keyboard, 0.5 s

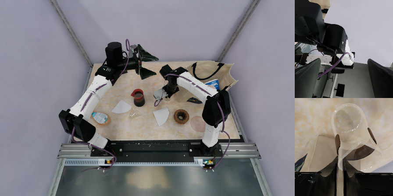R 144 732 463, -7 99 12, -56 -14 81, 7. L 19 448 435, 96 13 25, 11 -99 8, 86. Camera 854, -3 87 50, 100 3 0

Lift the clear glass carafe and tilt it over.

R> a1 r30 s1 j1 x7 L> a1 f3 w7 i5 q2
